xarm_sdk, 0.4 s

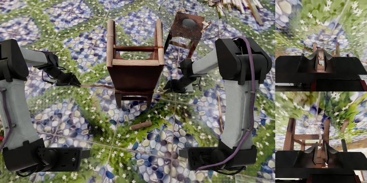R 364 -196 186, -2 32 -95, -100 -4 1, 23. L 409 371 169, -5 -23 -97, 100 -6 -4, 16. Camera 45 -2 899, 40 -2 -92, 0 -100 2
right.set_servo_cartesian([364.2, -195.7, 185.7, 179.2, 18.5, -88.2])
right.set_gripper_position(229)
left.set_servo_cartesian([409.0, 371.1, 169.3, -177.8, 13.7, 87.2])
left.set_gripper_position(159)

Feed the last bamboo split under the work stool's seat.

right.set_servo_cartesian([324.2, -299.8, 185.7, 176.6, 19.8, -110.6])
right.set_gripper_position(321)
left.set_servo_cartesian([427.9, 307.0, 185.9, -181.7, 13.4, 88.3])
left.set_gripper_position(0)
